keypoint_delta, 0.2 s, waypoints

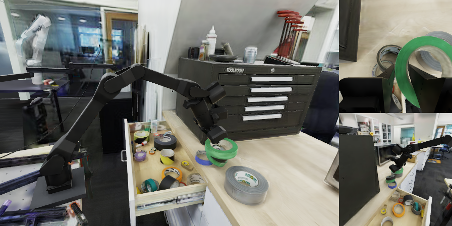R 198 327 597, 52 85 13, 21 2 -98, 21. Camera 459, 2 35 94, 100 -5 0

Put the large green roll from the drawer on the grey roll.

R570533421517495474507493514
